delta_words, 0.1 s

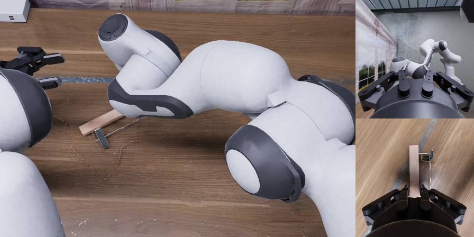R -58 1007 624, 23 97 13, 50 0 -87, 26. L -249 723 498, 97 -24 1, 1 0 -100, 47. Camera 1036, 0 88 47, 100 0 0

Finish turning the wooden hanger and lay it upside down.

R right 10 up 43 near 16 tipnear 1 cw 1 tipleft 2 close 26 L right 0 tipaway 0 close 1
